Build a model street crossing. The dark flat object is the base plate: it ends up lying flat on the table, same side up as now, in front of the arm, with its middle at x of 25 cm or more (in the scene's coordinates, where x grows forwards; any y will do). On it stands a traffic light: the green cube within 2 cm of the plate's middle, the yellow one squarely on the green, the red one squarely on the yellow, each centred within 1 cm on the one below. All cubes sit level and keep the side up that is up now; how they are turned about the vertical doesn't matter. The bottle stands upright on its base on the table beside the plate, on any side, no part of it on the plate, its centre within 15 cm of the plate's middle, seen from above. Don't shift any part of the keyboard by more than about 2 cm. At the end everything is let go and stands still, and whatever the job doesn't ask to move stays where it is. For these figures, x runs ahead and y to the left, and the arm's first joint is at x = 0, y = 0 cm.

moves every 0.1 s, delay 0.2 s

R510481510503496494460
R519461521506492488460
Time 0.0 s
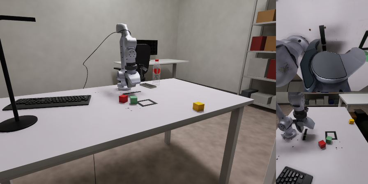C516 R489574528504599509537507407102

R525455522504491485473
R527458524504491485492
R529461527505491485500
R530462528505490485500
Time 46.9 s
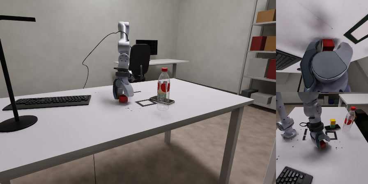C516 R473579480490598481588500452072

hold
hold
R503500498500500500483
R505500497500500500483
R504499497500500500460
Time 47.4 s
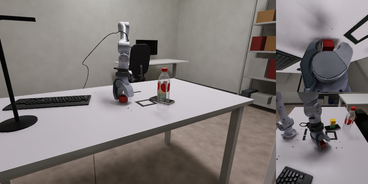C516 R474580480490598482588500452065

R501498496499500500460
R500499497499500500460
R500499497500500500460
R500499498500500500460
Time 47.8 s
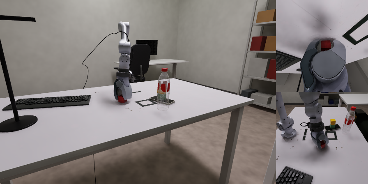C516 R475580480491598482588500452048

R500490497
R500483498
R513467493499492500490
R526456490499484500490
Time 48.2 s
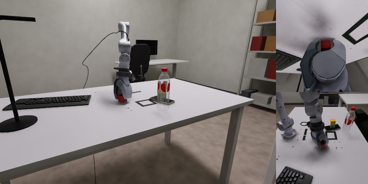C516 R475577480490598483588500452048

R536453484498481500490
R540457485498481500490
R543460484498480499490
R544462485499480499490
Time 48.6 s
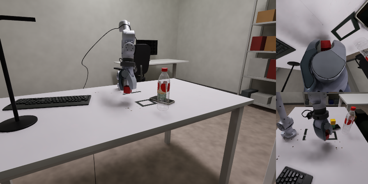C516 R487560476494598481597501475048

R527477490500489500490
R510492496
hold
hold
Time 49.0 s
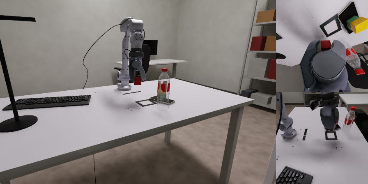C516 R498550472498598480600500492048

hold
R511500500499495500490
R539502503500481500490
R570505510500466500490
R586507520500458499490
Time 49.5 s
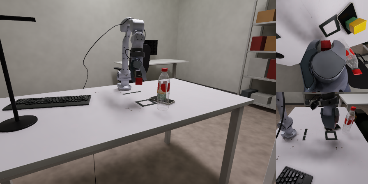C516 R504550473500598480600500504048

R581506527500461499490
R555504522500474500490
R525501510500489500490
R506500502
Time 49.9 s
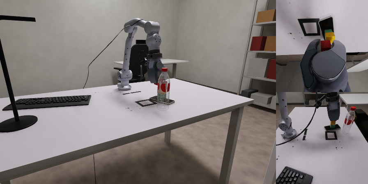C516 R534553481511598483585500552048

hold
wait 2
R500506501
R500512502
R498513503
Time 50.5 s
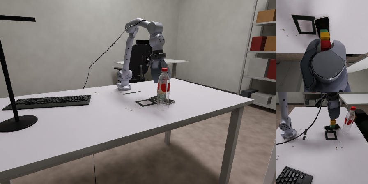C516 R536553481512598482584500554048

R498509503
R499505502500500500514
R499503502500500500508
R498502502501500501506
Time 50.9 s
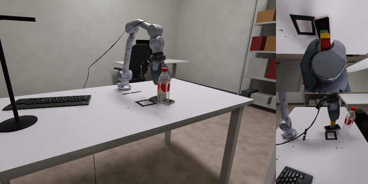C516 R536556481512598482584500554048

R498501502
hold
hold
R498497499500500500511
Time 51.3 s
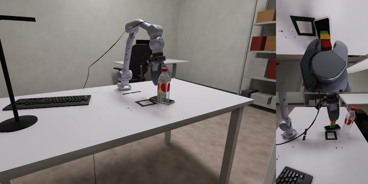C516 R535557482511598483584500554056

R496494498500500500511
R497479497499500500530
R500465498499500499525
R495459505499500499514
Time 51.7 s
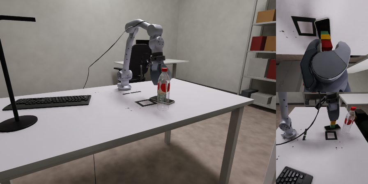C516 R534554482510598484584500554076

R488459514
R483460520
R481462522
R489478513
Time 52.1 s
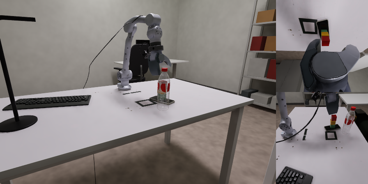C516 R529538487510598483584500554089

R497492503
hold
hold
hold
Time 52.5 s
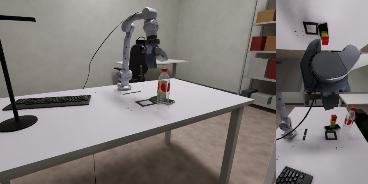C516 R527533491511598483584500554089

hold
hold
hold
hold
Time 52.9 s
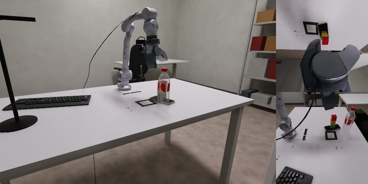C516 R527533491511598483584500554089

hold
hold
hold
hold
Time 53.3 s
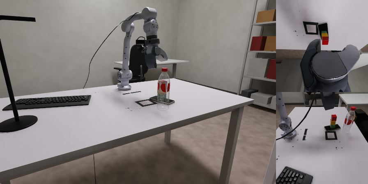C516 R527532491511598483584500554089

hold
hold
hold
hold
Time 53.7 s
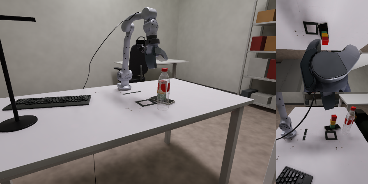C516 R527532491511598483584500554089

done
